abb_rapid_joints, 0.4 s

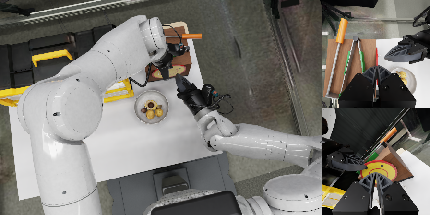R joints -76 -37 20 -113 87 -40 -23, 420 -88 134, 93 30 -22, 3 -67 -75, 0. L joints 158 93 -125 -70 -91 20 -38, 462 -64 164, 0 -28 -96, -100 3 0, 3. Camera 155 31 1025, 19 -4 -98, -21 -98 0
T_ROB_R: MoveAbsJ [-76.2,-36.8,20.2,-113.4,86.8,-40.0,-23.1], vmax, fine, tool0;
T_ROB_R: g_MoveTo 0.0;
T_ROB_L: MoveAbsJ [158.0,93.3,-124.8,-70.4,-91.1,20.1,-38.0], vmax, fine, tool0;
T_ROB_L: g_MoveTo 3.1;

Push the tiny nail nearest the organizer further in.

T_ROB_R: MoveAbsJ [-75.7,-53.7,15.1,-108.6,58.3,-43.4,-51.0], vmax, fine, tool0;
T_ROB_R: g_MoveTo 0.3;
T_ROB_L: g_MoveTo 0.0;
